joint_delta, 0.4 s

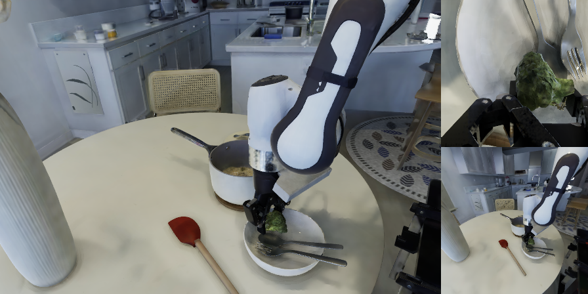R joints -2 37 5 -131 -5 163 23, 483 44 44, -8 3 -100, 28 96 0, 47. Camera 282 495 537, 52 -69 -50, -81 -58 -4

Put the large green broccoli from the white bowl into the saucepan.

R478392525455512433492500
